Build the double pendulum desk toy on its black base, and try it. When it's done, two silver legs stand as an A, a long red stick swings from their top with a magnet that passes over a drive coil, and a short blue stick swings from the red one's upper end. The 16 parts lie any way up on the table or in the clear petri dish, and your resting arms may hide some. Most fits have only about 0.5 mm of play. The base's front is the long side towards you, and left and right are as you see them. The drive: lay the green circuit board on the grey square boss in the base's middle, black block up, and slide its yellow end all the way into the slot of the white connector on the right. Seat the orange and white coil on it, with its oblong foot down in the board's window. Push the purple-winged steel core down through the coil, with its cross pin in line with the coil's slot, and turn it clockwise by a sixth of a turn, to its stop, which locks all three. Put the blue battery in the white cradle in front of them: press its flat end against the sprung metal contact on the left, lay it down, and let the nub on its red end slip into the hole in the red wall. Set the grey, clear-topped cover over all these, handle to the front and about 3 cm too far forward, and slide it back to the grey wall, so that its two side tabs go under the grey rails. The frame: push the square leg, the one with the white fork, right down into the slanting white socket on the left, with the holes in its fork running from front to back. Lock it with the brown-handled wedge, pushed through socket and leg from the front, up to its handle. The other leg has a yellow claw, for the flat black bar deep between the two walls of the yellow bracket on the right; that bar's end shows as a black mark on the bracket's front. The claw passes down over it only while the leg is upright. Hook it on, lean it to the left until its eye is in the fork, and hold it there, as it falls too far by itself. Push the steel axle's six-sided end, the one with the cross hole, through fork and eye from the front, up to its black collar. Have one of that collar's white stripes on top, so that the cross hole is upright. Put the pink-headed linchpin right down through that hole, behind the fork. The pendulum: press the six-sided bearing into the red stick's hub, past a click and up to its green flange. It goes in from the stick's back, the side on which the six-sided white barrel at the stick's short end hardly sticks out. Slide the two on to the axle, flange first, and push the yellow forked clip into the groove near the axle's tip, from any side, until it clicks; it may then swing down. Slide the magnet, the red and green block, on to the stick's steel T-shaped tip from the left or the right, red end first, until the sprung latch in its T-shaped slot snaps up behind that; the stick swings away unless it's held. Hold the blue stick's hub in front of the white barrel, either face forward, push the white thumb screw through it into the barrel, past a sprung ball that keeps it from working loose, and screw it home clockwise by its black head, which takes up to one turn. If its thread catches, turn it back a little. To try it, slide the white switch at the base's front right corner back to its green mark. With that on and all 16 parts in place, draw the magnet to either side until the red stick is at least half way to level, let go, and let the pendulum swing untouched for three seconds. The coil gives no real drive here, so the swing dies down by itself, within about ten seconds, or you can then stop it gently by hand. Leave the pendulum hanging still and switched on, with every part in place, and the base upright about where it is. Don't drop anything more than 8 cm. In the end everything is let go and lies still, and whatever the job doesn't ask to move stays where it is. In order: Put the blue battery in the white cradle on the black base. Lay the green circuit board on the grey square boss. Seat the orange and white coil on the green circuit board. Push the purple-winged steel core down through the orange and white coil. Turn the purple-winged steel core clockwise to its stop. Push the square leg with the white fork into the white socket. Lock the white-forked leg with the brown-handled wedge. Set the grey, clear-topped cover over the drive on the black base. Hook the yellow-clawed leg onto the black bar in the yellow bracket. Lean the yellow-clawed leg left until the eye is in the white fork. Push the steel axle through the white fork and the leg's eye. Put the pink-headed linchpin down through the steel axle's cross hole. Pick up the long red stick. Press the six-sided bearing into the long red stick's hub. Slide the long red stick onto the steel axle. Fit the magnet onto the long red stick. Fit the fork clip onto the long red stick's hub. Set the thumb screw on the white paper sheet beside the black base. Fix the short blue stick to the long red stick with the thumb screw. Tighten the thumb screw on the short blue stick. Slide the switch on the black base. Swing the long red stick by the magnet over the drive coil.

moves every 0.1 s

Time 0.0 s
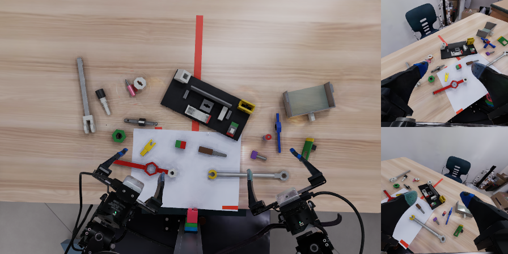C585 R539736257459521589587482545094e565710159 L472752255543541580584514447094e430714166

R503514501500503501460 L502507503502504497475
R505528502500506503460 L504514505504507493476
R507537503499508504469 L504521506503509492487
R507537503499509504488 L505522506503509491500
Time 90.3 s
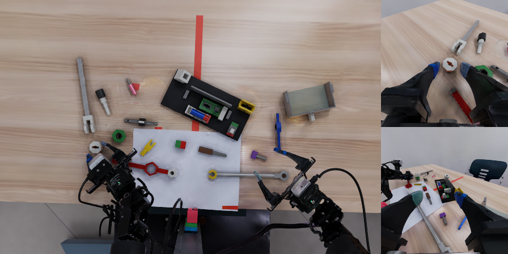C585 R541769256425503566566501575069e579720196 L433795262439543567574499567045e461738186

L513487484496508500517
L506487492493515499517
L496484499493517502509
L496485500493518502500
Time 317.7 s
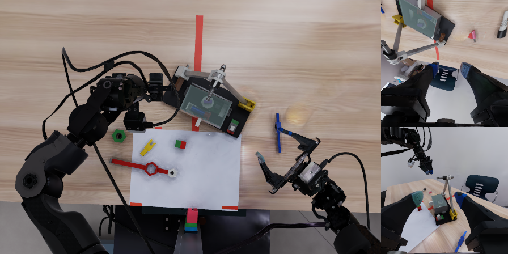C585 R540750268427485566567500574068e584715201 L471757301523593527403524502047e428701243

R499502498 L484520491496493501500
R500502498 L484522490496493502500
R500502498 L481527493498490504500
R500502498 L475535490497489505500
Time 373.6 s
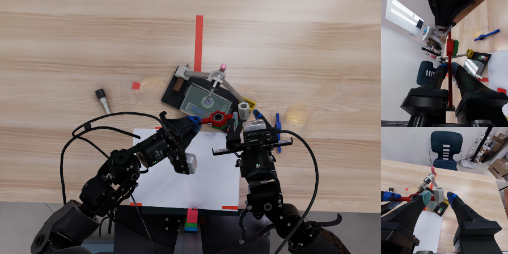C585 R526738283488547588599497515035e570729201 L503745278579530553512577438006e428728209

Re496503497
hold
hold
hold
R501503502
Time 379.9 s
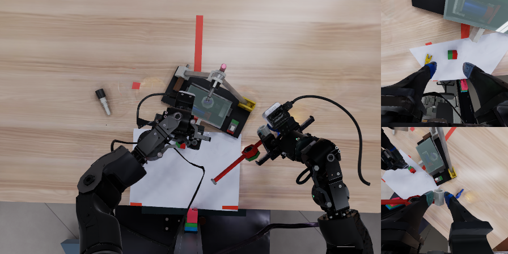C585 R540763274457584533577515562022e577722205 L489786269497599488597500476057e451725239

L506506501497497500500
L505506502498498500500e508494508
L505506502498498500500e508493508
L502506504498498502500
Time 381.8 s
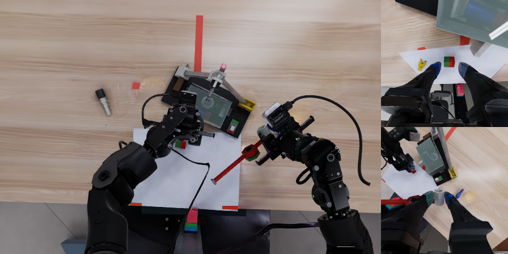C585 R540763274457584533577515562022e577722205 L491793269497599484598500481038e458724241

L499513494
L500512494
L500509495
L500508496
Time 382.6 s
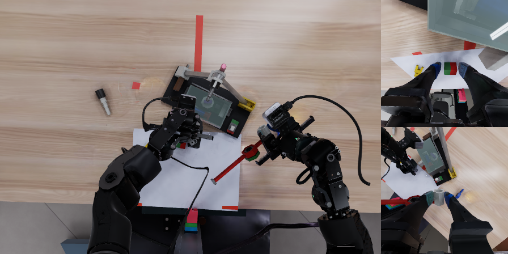C585 R540763274457584533577515562022e577722205 L491800268497599484598500481038e461726239

L500503496499499500461
L501502497499500500461
L500502497499500500473
L500501497499500500472
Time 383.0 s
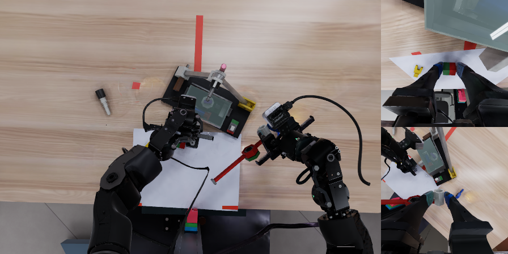C585 R540763274457584533577515562022e577722205 L491801268496599483598500481028e461726239

L500501497499500500472
L500501498
L500501498
L500501498
L500501498
L500501498
L500501498
L500501498
L500501498
R498495508505498501490 L499488497502501500490
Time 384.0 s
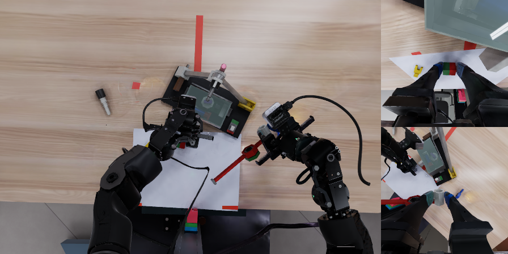C585 R540762275457584533576514563022e577722205 L491800267497599483598500481028e460726239

R496490516509496502490 L498474496505503500490
R494484524513495503490 L495472498511506501490
R493482527515494504490 L494477498516509501490
R493484525514494504490 L494481493516511501490
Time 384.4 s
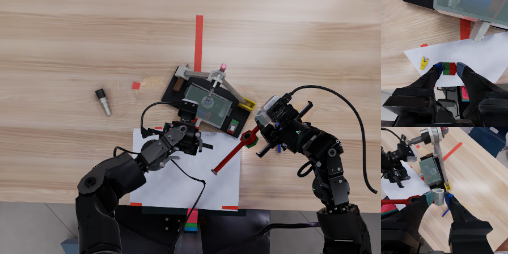C585 R537756284450574545570504571022e576723208 L490791266495600500596505473028e449727236

R495487521511495503490e503495509 L493483493517510501490
R497494511506498501490e506492506 L494483494518510501490e479505482
R501500502 L493483494517510502490e483509477
R501503499 L495483491515509500490
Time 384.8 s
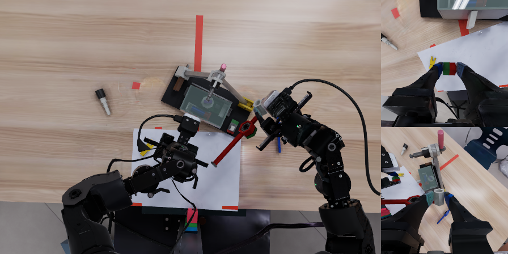C585 R535753288447569549568500574022e577721210 L487784264494596527591516462028e440728229

L494482493516509500490
L493483494517509501490
Re508491501 L494484492516509501490
Re509490501 L494485493516509501490
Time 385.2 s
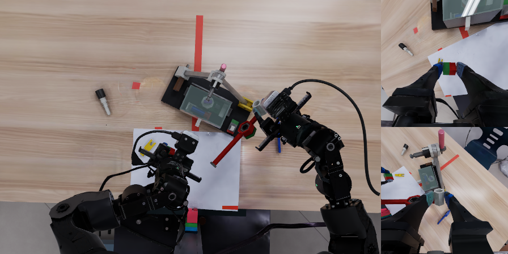C585 R535753288447570549568500574022e578720210 L484777262497586550585529456028e434729221

L496485493516510501490
L497486493515511501490e486499475
L498488493515512501490e487498474
L499489495514512501490
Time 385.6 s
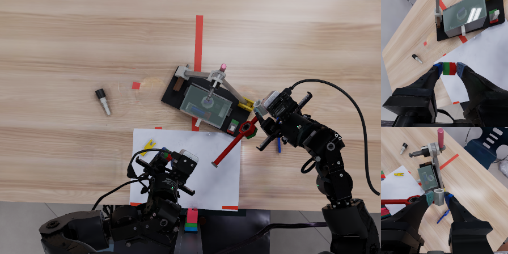C585 R535753288447570549568500574022e579719210 L484772260505573568577541451028e429729212

Re506492502 L499488496514512501490
Re507491502 L500488495515513501490e487493479
L500490494515513502490e488493476
L499490495514512502490
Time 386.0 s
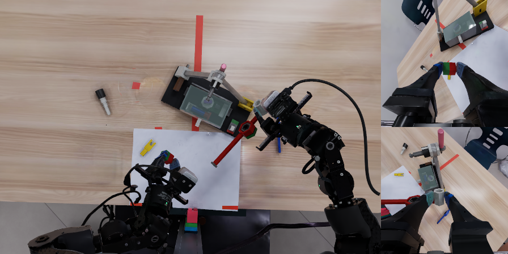C585 R535753288447570549568500574022e580717211 L485767258519556580567553447028e424726205

L498489497515512502490
L498489496515512502490e489489485
L499491495514512502490e491490482
Re505493502 L498491496514512502490
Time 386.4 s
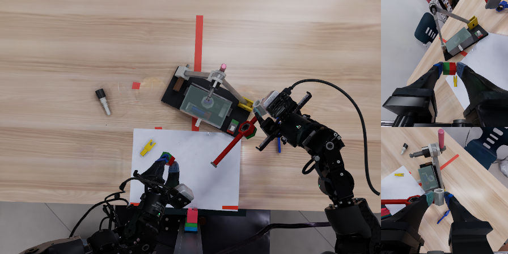C585 R535753288447569549568500574022e580717211 L486763256533539586556565449028e420722200

Re505493502 L498490497514513503490
L500490497514514503490
L502490497513515503490e493490492
L502491497513515503490e494491490
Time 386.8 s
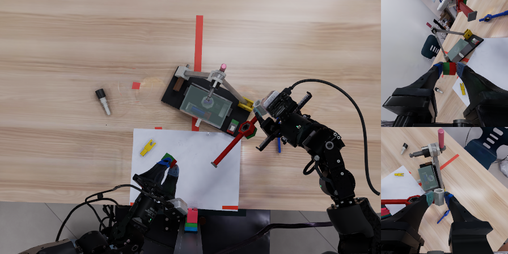C585 R535753288447570549568500574022e581716211 L488759254551524583543576451028e417718199

L499491498513514504490
L500491497512515504490
L501490498513515504490
L502489499514515504490e497494498
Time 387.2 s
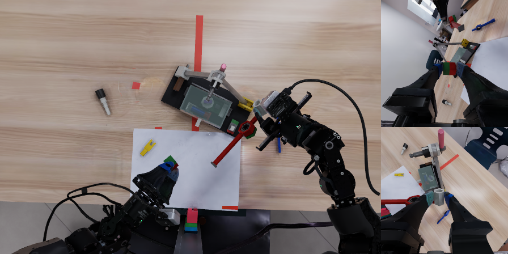C585 R535753288447570549568500574022e581715211 L489755252567514573529585457028e415714199

Re504494502 L502489499514515503490e498496497
Re504493502 L501491499512514503490
L502492497512515504490
L503490499513516505490
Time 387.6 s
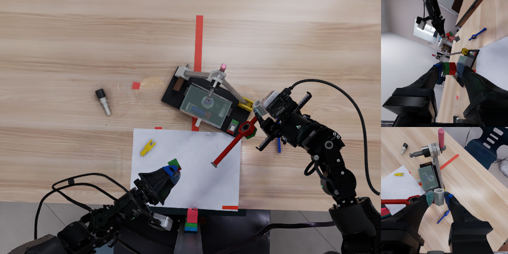C585 R535753288447570548568500574022e582714212 L491752250582507557516592465028e414713199

L503490500512516506490
L503490500511516506490e498497503
L504490500511516506490e499499502
L504490501511515506490
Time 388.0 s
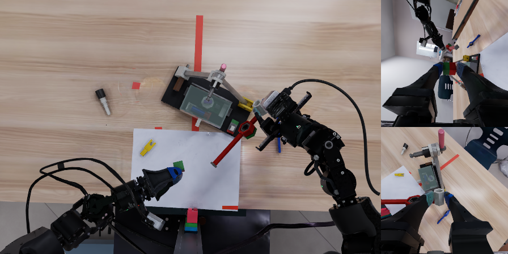C585 R535753288447570549568500574022e582714212 L493749249591507540504597476028e413711201

L506492498510516506490
L505490501511516506490
L505491500510516507490
Re503495501 L505491501510516507490
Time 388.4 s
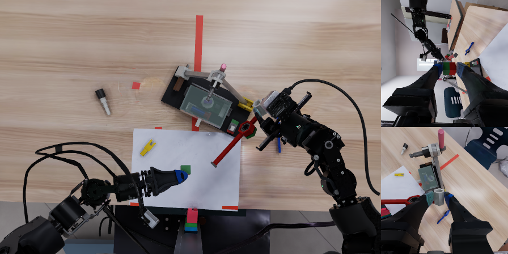C585 R535753288447569549568500574022e582713212 L496747246598514515488599489028e413712205

Re503494502 L506490500511516506490
L509491501510516506490
L512492500509516507490
L514493500509516508490
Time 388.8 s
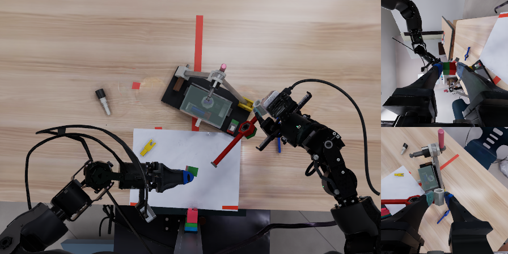C585 R535753288447570549568500574022e583712212 L499746246597525495475597505028e415713211

L515495499508516509490
L517495500508516509490
L518495500508516509490
L518496500507516509490
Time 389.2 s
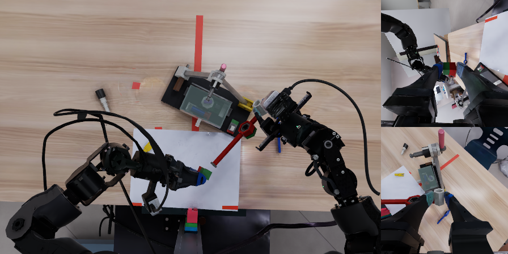C585 R535753288447570549568500574022e583712212 L505745245590539478465592519028e419716219

L517497500507516509490
L516499501507515509490
L514499501506513508490
L509499502504509506490
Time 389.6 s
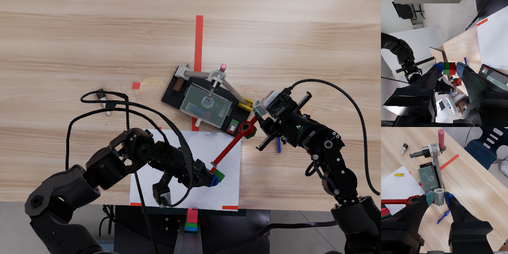C585 R535753288447570549568500574022e583712212 L511745244577553463459584534028e428718231

L504501504503505503490
L500505505502503502490
Re503495501 L499506504502503502490
Re503495502 L500505504502503502490
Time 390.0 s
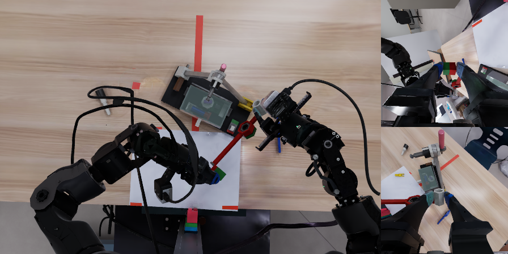C585 R535753288447569549568500574022e584711213 L512748245573556461456582537028e430718233

L500505505502503501490
L500504504502503501490
L500502503e499493506
L501499502e498493505
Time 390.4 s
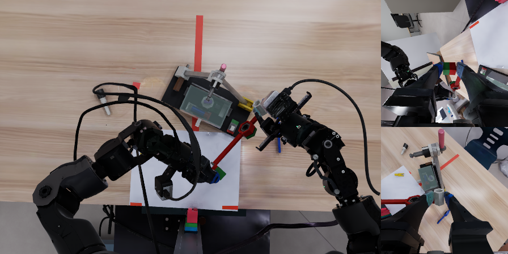C585 R535753288447570548568500574022e584711213 L512749245570558458457581539028e431717235

L499499503
L499499503
L499498503
L499499503
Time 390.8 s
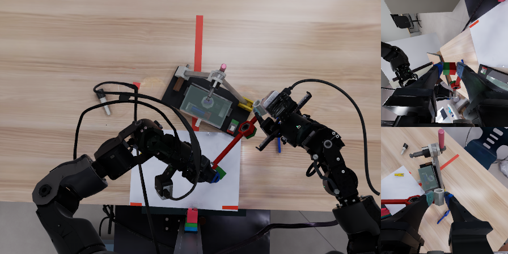C585 R535753288447570549568500574022e584711213 L512749246570558459457581540028e431717236

hold
hold
hold
L501502499500499499490
L502505498499499499490
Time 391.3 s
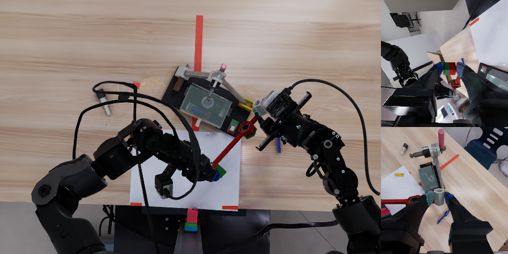C585 R535753288447570549568500574022e584711213 L512749247571558460457581540028e431717236

L502505498
L501507499498500499490
L500507500
L500506499
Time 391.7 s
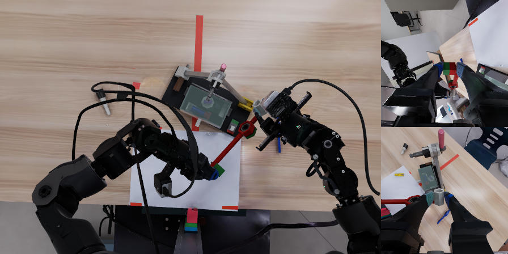C585 R535753288447570549568500574022e584711213 L511751247572557460457582539028e431717235

L501503498
L502502497
L502501496
L502501497
L502501497
L502500497
L502500498
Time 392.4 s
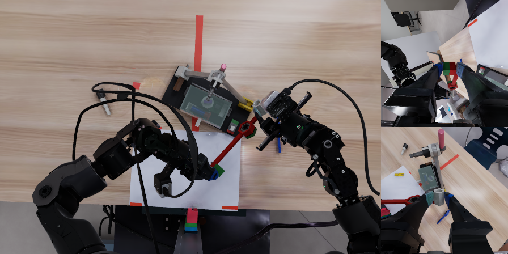C585 R535753288447570549568500574022e584711213 L511752247572556460458582539028e431717235

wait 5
L501500499
hold
hold
hold
hold
L500500500
L499501500499501500490
L498502501
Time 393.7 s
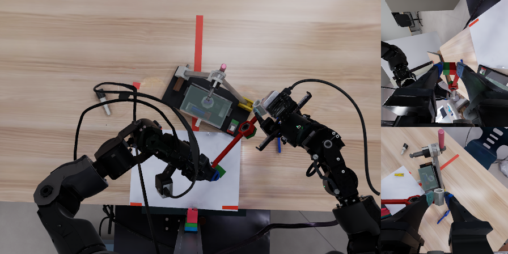C585 R535753288447570549568500574022e584711213 L512752247572556459458582539028e431718235

L498503501
L498502501
L498502500
L498502501
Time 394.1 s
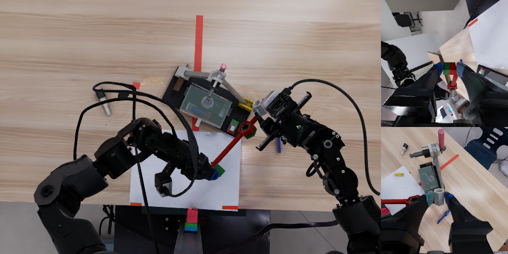C585 R535753288447570549568500574022e584711213 L511753247572556459458582539028e431718235

L498503501
L498503501
L498503501
L497505501
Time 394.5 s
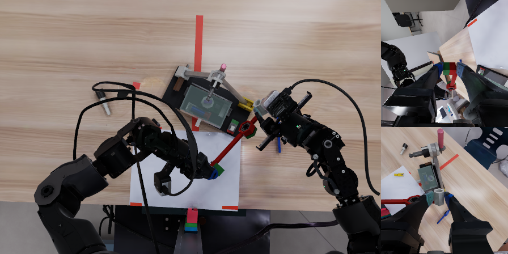C585 R536753288447570549568500573022e584711213 L511754247572556459459582539028e431718235

L497505502
L496506502
L496507503
L495507503
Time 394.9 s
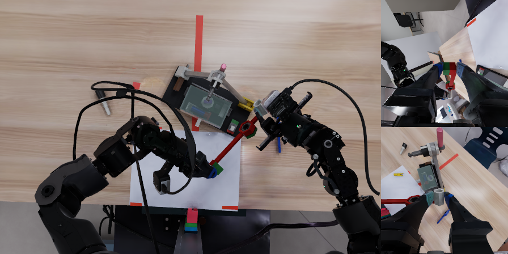C585 R536754288448570549568500573022e584711213 L511755248572555458459583538028e432718235

L495507503
L495508503
L495507503
L497505502
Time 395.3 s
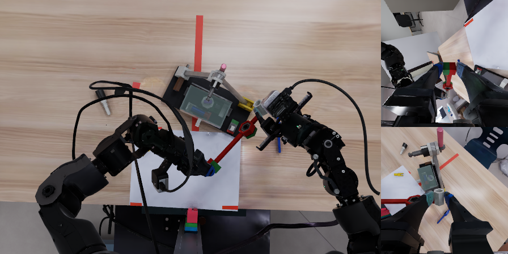C585 R536754288447570549568500573022e584711213 L509757249572555458459583538028e432719235

L498503501
L498501500
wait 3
L500499499
L501498498
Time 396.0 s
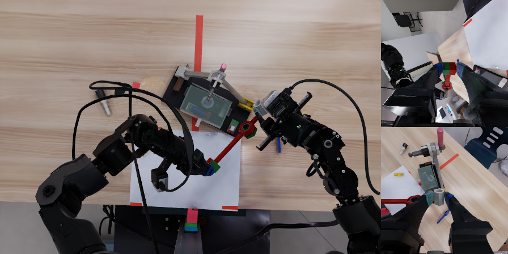C585 R536754288447570549568500573022e584711213 L509757249572556458458582539028e432719235

L501497498
L502496498
L502496499
L501496499
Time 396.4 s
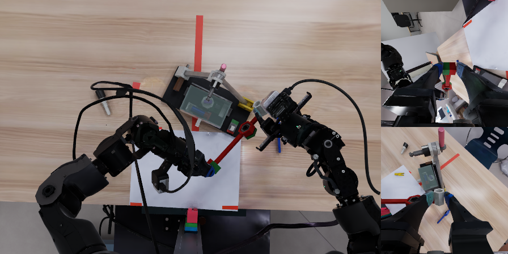C585 R535754288447570548567500574022e584711213 L509757248571557458457582538028e432719235

L501496500
L502496500
L502497499
L501497499
L501497499
L501498499
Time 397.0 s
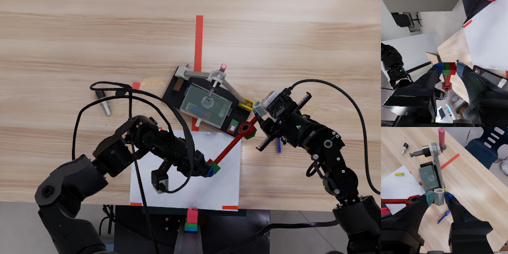C585 R535754288447570548567501574022e584711213 L509757248571557459457582538028e432718235

L500500500
hold
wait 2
L500501500
L499502501
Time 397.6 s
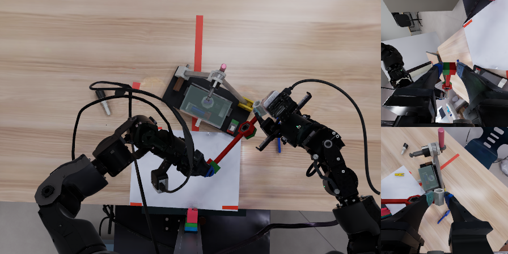C585 R535753288447570548568501574022e584711213 L509757249572556459458582538028e432718235

L499502501500500501514
L499501500500500501510
L500501500500500501508
R498499498 L499503501
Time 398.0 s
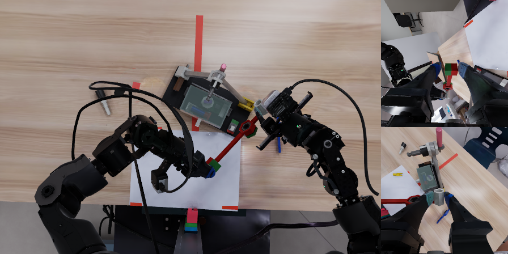C585 R536754288448570549568499573022e584711213 L509757248572555458459583538037e432718235

R498499498 L499503501
R499500499 L499502501
R499500499 L493496506
L485490510
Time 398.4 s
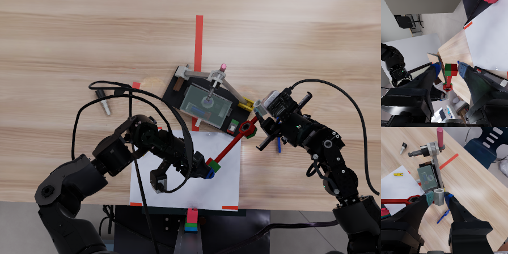C585 R536754288448570549568500573022e584711213 L509757248571555457459583538037e432718235

L479485515
L476484518
L485490512
L494497507e495491502
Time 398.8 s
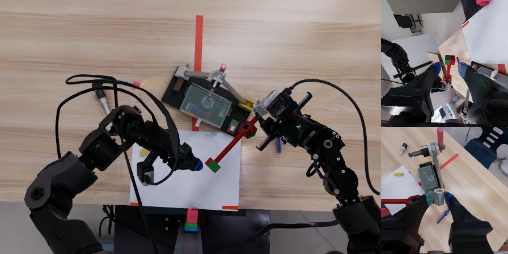C585 R536754288447570549568500573022e584711213 L502751252571556457458583538037e428715235

L498500502e497494502
L496502503
L497501502
L497501502
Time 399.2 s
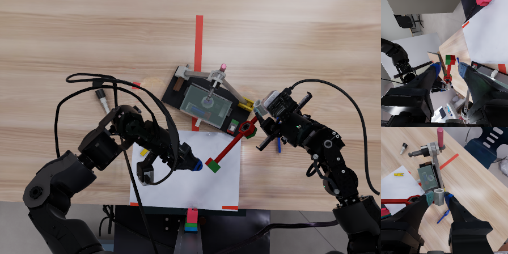C585 R536754288447570549568500573022e584711213 L502751252571555457459583538037e428713235

L498501502
L499501502
hold
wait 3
R496496499505497500490 L498500501496497498532
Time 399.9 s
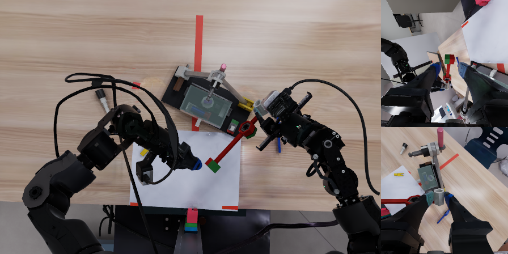C585 R536754288447570549568500573022e584711213 L501751253571556458458582538037e428713235

R492492497509494499490 L496500502492494497532
R488488495513492499490 L494501503488492496519
R486487494516490499490 L493501504485490495500
R485487494516490499490 L492501504484490495500
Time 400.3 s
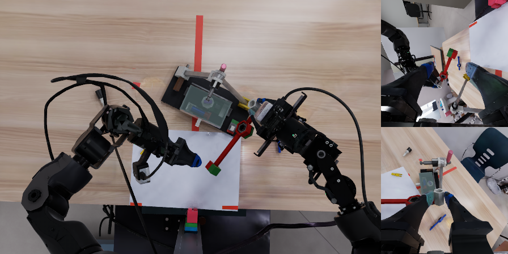C585 R531748287442559556558481579022e585710210 L499750255580543458461590517069e427714233

R486488494516490498490 L492501504485490495500
R486489494516490499490 L493501504485490494500e497501496
R486491495516491499490 L492502504484490494500e497500497
R486493495516491498490 L491505503485491496500
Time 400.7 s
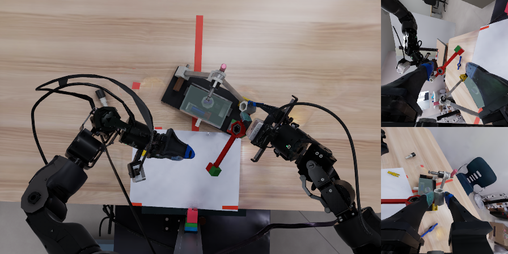C585 R526743285436547560545459579022e586709208 L497750257589526463469595492069e426715232

R485493494516490499490 L492502503485491495500
R485494494516490499490 L493502502484491495500
R486495494516491499490 L493502504484490495500
R485495494516491499490 L493501504484490495500
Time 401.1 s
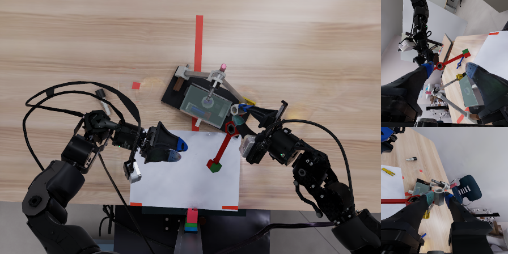C585 R521740283429536561533441574022e586710207 L494750258595513471478593472069e426717230

R485496494516490499490 L492501503484490495500
R486496495516490499490 L492501503484490494500
R487496495516491499490 L492501503484491494500
R487497496516491499490 L493502503484491494500
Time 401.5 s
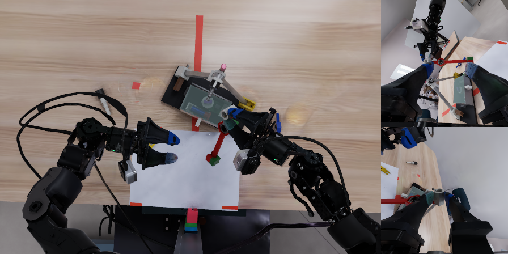C585 R514738280420523556520422560022e584712207 L491750261599499485493585447069e425719226

R486497495516490499490 L493501503485490494500
R486497496516491499490 L493501502484490494500
R486495497517491499490 L493501503484491494500
R486496497517490499490 L493501504485491495500e496500493
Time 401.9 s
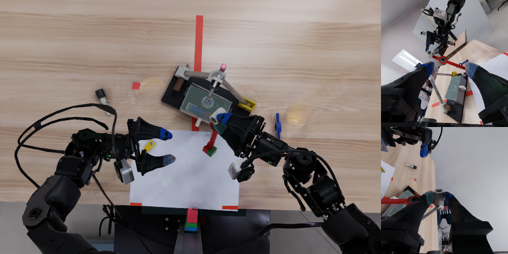C585 R509738278414514549511411545022e582715209 L488750262599489498507573432069e425721222

R487498497517490499490 L493501504485490495500e495500492
R487500497518491498490 L493503501484491495500
R486500497518491498490 L495502501484491494500
R486501497517491499490 L494501503484491494500
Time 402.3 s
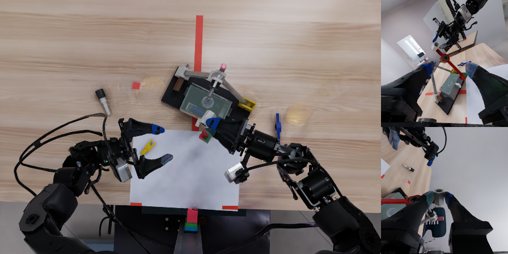C585 R504738275407506537503403523022e579718212 L485750264597483516523556420069e423721219

R487502498517491499490e486512508 L493500503484491494500
R493502505514492499490e486510511 L493500503485491494500
R499500512510495501490 L494500502486491494500
R502499512507499500490 L497500500491495496500
